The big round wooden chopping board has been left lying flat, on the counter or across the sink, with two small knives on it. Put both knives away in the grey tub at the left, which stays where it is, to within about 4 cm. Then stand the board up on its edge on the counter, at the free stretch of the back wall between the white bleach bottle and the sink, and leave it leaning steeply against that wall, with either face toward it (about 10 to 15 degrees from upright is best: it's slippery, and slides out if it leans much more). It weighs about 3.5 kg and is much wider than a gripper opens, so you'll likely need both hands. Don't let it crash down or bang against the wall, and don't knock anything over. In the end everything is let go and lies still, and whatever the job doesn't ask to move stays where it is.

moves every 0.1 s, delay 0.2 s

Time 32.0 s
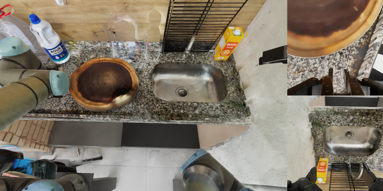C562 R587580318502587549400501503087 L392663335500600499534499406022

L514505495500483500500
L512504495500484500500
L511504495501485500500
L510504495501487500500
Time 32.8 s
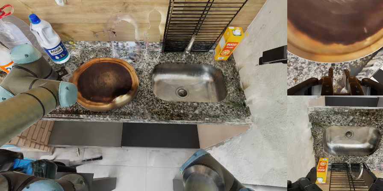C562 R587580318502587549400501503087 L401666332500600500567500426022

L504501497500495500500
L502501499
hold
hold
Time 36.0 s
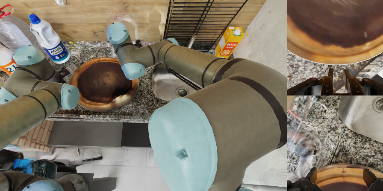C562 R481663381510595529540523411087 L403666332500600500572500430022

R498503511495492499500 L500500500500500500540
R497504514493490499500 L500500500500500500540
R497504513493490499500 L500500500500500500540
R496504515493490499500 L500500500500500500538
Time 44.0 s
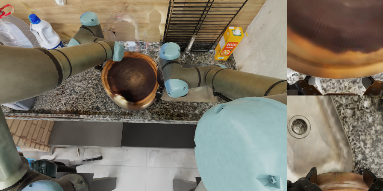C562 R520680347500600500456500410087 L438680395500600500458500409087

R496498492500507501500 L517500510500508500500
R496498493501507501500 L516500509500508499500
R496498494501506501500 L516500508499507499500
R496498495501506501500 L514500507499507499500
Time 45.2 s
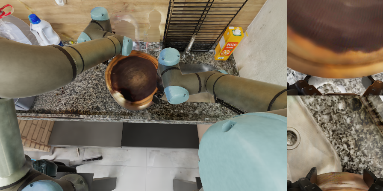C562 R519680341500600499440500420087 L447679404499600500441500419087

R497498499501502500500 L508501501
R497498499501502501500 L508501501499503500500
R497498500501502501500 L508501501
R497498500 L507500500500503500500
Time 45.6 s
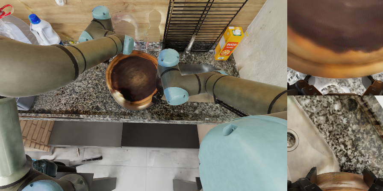C562 R519680340501600499438500422087 L449679405500600500440500420087

R497497500501502500500 L507500500
R497497500 L507501499
R497498500 L507500499499502499500
R498498501501501501500 L506501499
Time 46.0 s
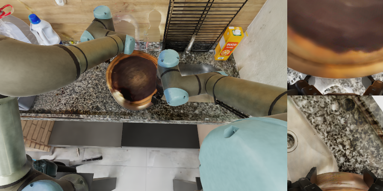C562 R518680339501600499436500423087 L450679406499600501438500422087

R498498501 L507501500499503499500
R497498500501502501500 L507501500
R497497500 L507501500
R497497500 L506501499499502500500
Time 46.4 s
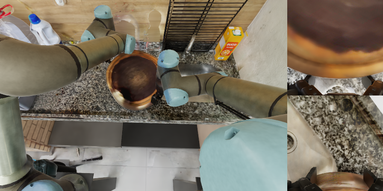C562 R518680339500600499435500424088 L451679406500600500436500423087

R498497501501501500500 L506501499
R498498501 L506501500
R498498500501502500500 L506501500500502500500
R498498501 L505501499
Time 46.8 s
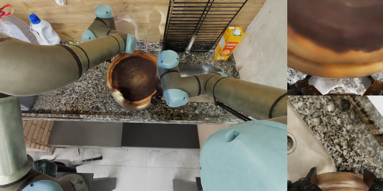C562 R518680338501600499434500425088 L452679407500600500435500424087

R498498501 L504501498
R498498502 L503500497
R498498502 L503500497
R498498502 L503500497
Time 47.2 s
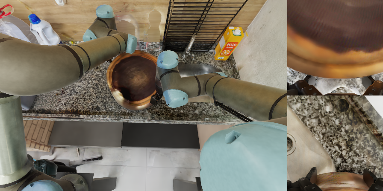C562 R518680338501600499433500426087 L452679407499600501435500424087

R498498502 L503500497
R498498502 L503500497
R498498502 L503500497
R498498502 L503500497
R498498502 L503500497
R498498502 L503500497
R498498502 L503500497
R498498502 L503500497
R497498500500502501500 L509500500499504499500
R495498497500505501500 L514500503499506499500
R493498495501508501500 L519500506499508499500
R500500500500500500500 L500500500500500500500
R500500500 L500500500500500500500
R505500507 L493500496
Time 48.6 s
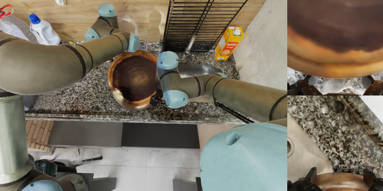C562 R517680336500600499429499430087 L456679409500600501430500428087

R501499506 L499498501
R502500503 L497500498
L500498501
L500498500
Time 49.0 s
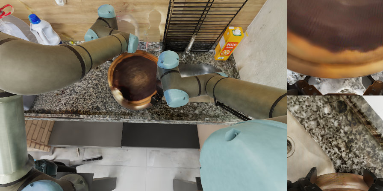C562 R518681338501600498431499427087 L454680408500600500431500428087

hold
hold
hold
hold
R497497498501503500500 L500500497500498500500
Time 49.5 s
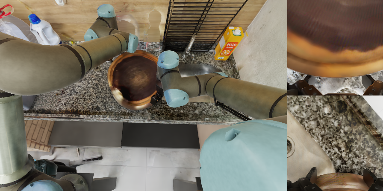C562 R518681338501600498431499427087 L454679408500600501431500428087

R495495495502505501500 L500501494499497500500
R494495494502506501500 L503500497499499500500
R494497495501505500500 L507501501499503500500
R494499494501506500500 L513501506500507500500
R492498493501508500500 L516502507500508500500
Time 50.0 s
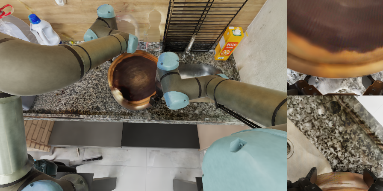C562 R517680336500600500427500432087 L454679407500600500432500427087

R494498495501506500500 L513502505499506500500
R493498496500506500500 L512502504499506500500
R493498496500506500500 L513502505499507500500
R492498495501508501500 L516502506499508500500
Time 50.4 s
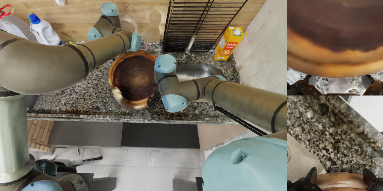C562 R515680333501600500422500438087 L458679410500600500426500432087

R491498496501507501500 L517502506499508500500
R491498496501508501500 L517502505499508500500
R490498496500507500500 L517503505500508500500
R491498496501508500500 L516503504499508500500
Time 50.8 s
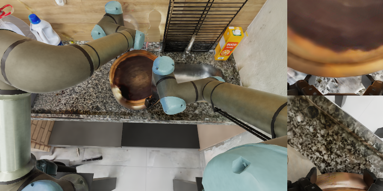C562 R512680331500600499416500446087 L463679413500600500420500440087

R491498497501507500500 L517503504499508500500
R491498498501508500500 L517503504499508500500
R490498498501508500500 L518503503499508500500
R490498498501508500500 L517503503499508500500
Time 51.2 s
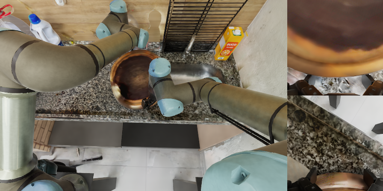C562 R509680329500600499411500454087 L468679416500600500415500448087

R490498499501508500500 L517502503499508500500
R491498499501508500500 L518503502499508500500
R490498499501508500500 L518503502499508500500
R491498500501507501500 L516503501499508500500
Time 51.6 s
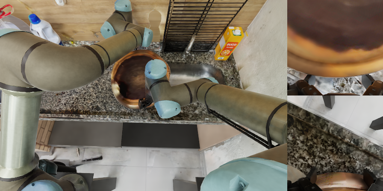C562 R506680327501600499407500463087 L473679418500600500410500456087

R496498496501504501500 L508502502499505500500
R501498491 L502502502
R508495490500501502500 L498498501
R511493492500502504500 L496493500
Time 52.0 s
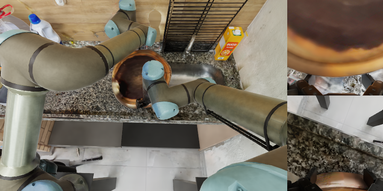C562 R504679326500600500405500469087 L477679419500600500407500463087

R513491494500502505500 L496489500
R513491494500502505500 L497487500
R512492495500502505500 L497488501
R512493495500502505500 L497488500
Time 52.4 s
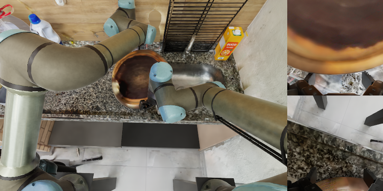C562 R509677323495600500404495471087 L476676419500600499407500463087

R508495496500502503500 L498491500
R508494498500502503500 L497492499
R508495498500501503500 L496493499
R509495498500501503500 L495492498
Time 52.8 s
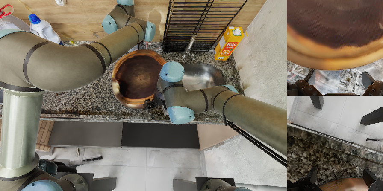C562 R512675322490599500404490474087 L475673419500600499407500463087

R508496498500501502500 L496494497
R507496499500501502500 L496495497
R506496499500501502500 L496495498
R505496498 L496495498
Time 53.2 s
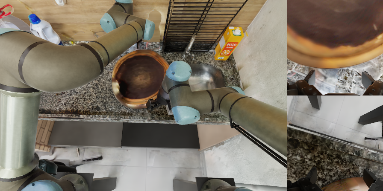C562 R515673322486599500404487475087 L474670418500600500407500463087

R505497498500501502500 L497496498
R505497498 L497497498
R504498499 L497497499
R503497499500501501500 L498497499
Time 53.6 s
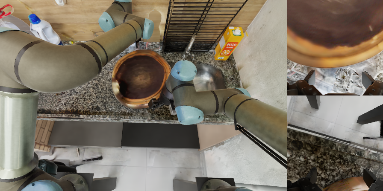C562 R517672321484599500404484476087 L473669417500600500407500463087

R503498499 L498497499
R503498499500501502500 L498497499
R503499499 L498498499
R503498499 L498498499
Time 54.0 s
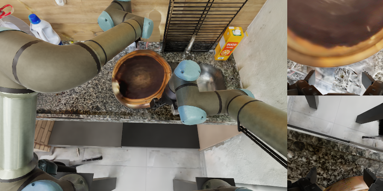C562 R518672321483599500404483477087 L472668417500600500407500463087

R503498499 L498498498
R502498499 L498498498
R502499499500500501500 L498498499
R502498499 L498498500
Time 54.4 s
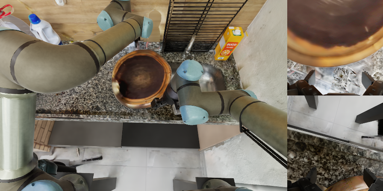C562 R519671321482598500404483477087 L471667416500600500407500463087

R503498499 L498498499
R503498499500501501500 L499497499
R503499499 L499498499
R502499499 L499498499
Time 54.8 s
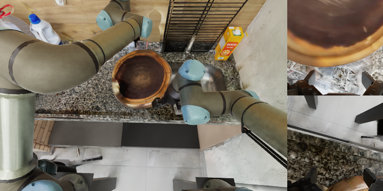C562 R520671321481598500404482478087 L471666416500600500407500463087

R501499499 L499499499
hold
hold
hold
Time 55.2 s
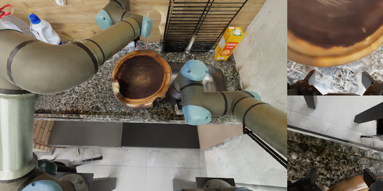C562 R521670321480598501404481478087 L471666416500600500407500463087

hold
L489495499500499499500
L460482495500496496500
L421464487500492491500
L385447473501489486500
L363437453503487483500
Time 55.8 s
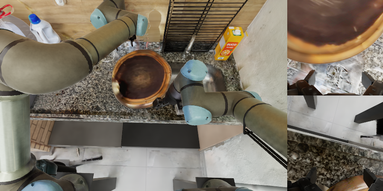C562 R521670321480598500404481478087 L458660414504600499409504459087

L409457464503491488500
L407456450504490488500
L399453430507488485500
L410459436506490488500
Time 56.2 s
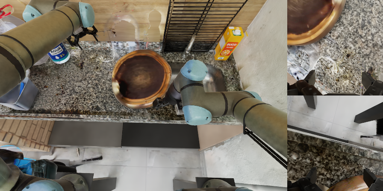C562 R521670321480598500404481478087 L421643400521598504417520448087

L427463430509490489500
L431466418510489489500
L439469426510490490500
L458477434509492492500
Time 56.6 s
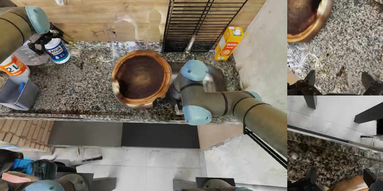C562 R521670321480598500404481478087 L386626369536591519431540439087

L467481435510492494500
L463479423511490493500
L482488453508494496500
L492496480503498498500
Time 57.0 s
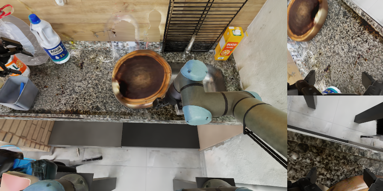C562 R521670321480598500404481478087 L372618343541584535442554438087

L498499496
hold
hold
hold
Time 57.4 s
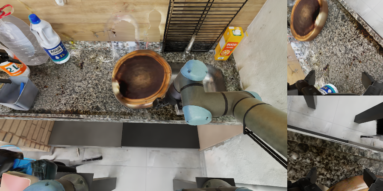C562 R521670321480598500404481478087 L370617338541583538444556439087

hold
R499500504499501503500
R497503513498503508500
R495506528497507514500
R494508543497511520500
R497507557497515526500
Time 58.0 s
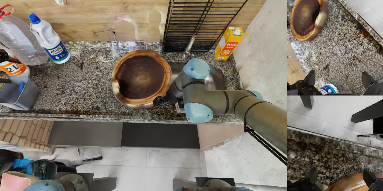C562 R520671325472596499406472482087 L370617339541583538444556439087

R504505566498517530500
R514503571499518531500
R524500572501518530500
R531499568502518529500
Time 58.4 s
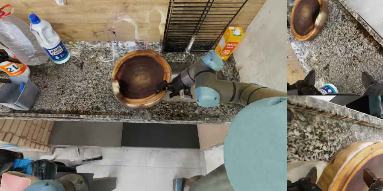C562 R520673347441580505420440502087 L370617339541583538444556439087

R535498559503516525500
R532498545503513519500
R523498528502508512500
R511499512501504505500
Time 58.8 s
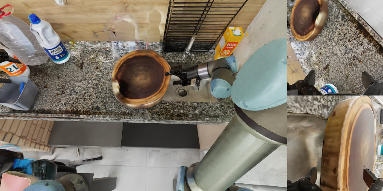C562 R531672370421557521445418514087 L370617339541583538444556439087

R503500504
hold
hold
hold
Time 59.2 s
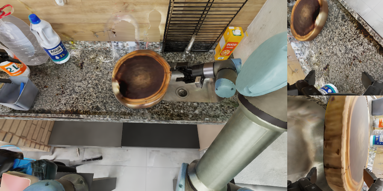C562 R534672373419553525449415515087 L370617339541583538444556439087

hold
R495504502
R490507503
R486509504
R491505503
R492505503500500503500
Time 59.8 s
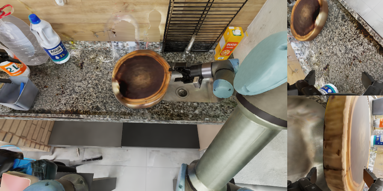C562 R531674374419553525449415515087 L370617339541583538444556439087

R491506503501500505500
R487508504502500505500
R486507504502500505500
R486507504501500505500
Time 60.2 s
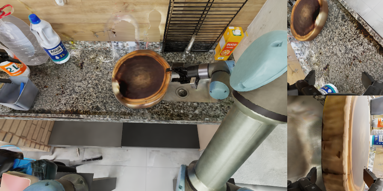C562 R528676375417549525453413514087 L370617339541583538444556439087

R487507504501500506500
R487505504502500505500
R486505504502500505500
R486504504502500505500
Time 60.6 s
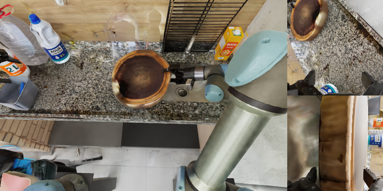C562 R523678376414543526459410513087 L370617339541583538444556439087

R490497503501500504500
R494489502
R497487501
R498486500501500499500
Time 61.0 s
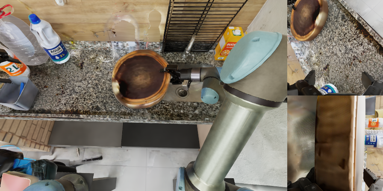C562 R519678377412539527463408511087 L370617339541583538444556439087

R498483498502501500500
R498482497
R498483494502500500500
R498483492
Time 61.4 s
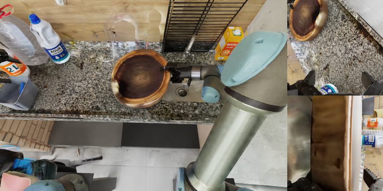C562 R518674376412539528463408511088 L370617339541583538444556439087

R498484490502498500500
R498485490
R498485490502498500500
R499487492
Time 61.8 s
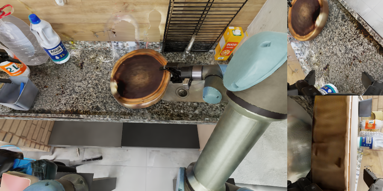C562 R518669373412539527462408509088 L370617339541583538444556439087

R498487492501498500500
R498488491
R497486489
R497486488
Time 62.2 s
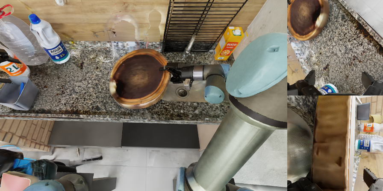C562 R517665369411539525462408508088 L370617339541583538444556439087

R497486489501499500500
R497487490
R497487490500499500500
R496486489
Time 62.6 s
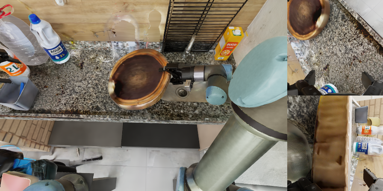C562 R516662365411539524461408508088 L370617339541583538444556439087

R495486489500499500500
R495486490500499500500
R494486490
R495487490500499501500
